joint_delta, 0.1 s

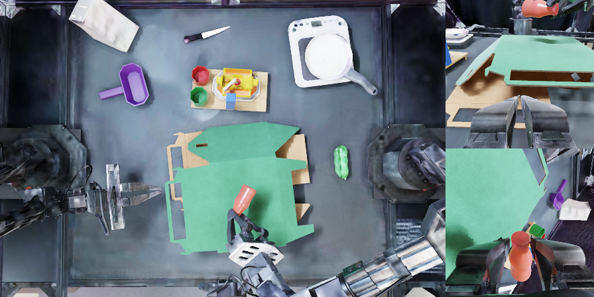R joints 35 17 2 -51 76 0, -112 -20 160, 61 44 -66, 36 59 73, 23. L joints -46 17 78 -53 -83 -5, -65 169 73, 10 -98 -19, -99 -11 3, 0. Camera 2 4 852, 4 1 -100, 0 -100 -1

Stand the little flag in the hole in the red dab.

R461521446481513582484 L502503506504499505500
